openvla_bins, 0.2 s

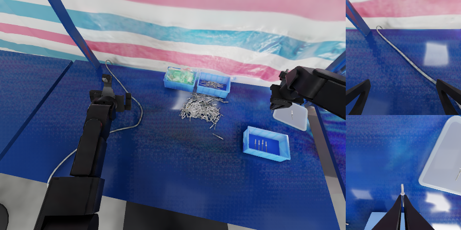R 404 -32 620, -1 50 87, 97 21 -11, 4. L -236 -85 634, -6 -48 88, 99 7 11, 99. Base. Camera 584, 1 -50 -86

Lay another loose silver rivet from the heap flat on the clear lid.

151 128 128 129 127 128 0 128 128 128 128 128 128 253 128 128 128
